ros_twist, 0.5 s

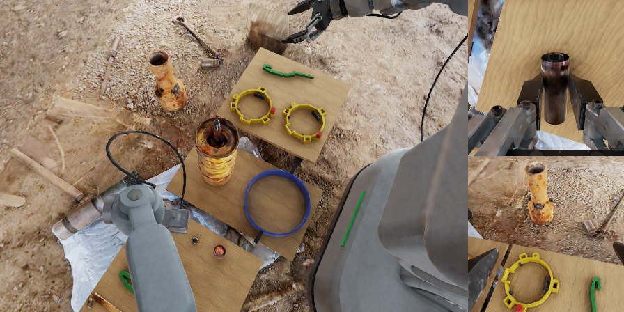R 415 -329 395, 77 22 -60, 27 -96 -1, 101. L 479 259 118, 8 4 -100, -43 90 0, 23. Camera 255 238 917, 18 -32 -93, -87 -49 0

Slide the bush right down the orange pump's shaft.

right_twist: {linear: {x: 0.000, y: 0.000, z: 0.000}, angular: {x: 0.00, y: 0.00, z: 0.00}}
right_gripper: {position: 0.101}
left_twist: {linear: {x: 0.000, y: 0.000, z: 0.054}, angular: {x: 0.00, y: 0.00, z: 0.00}}
left_gripper: {position: 0.000}
